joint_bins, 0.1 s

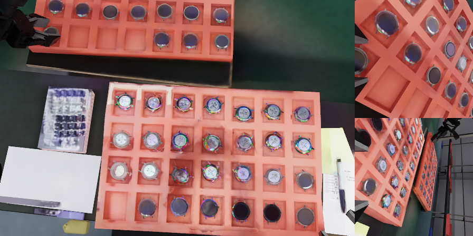R joints 78 -41 -29 -121 -37 -28 31, 207 -323 156, 75 60 -29, 63 -78 0, 69. L joints -62 38 -49 -31 14 13 -63, 621 407 100, 41 -46 -79, -75 -66 0, 49. Camera 212 23 948, 24 2 -97, 10 -99 0

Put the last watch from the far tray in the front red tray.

128 128 128 128 128 128 128 167 130 130 129 123 128 132 130 66
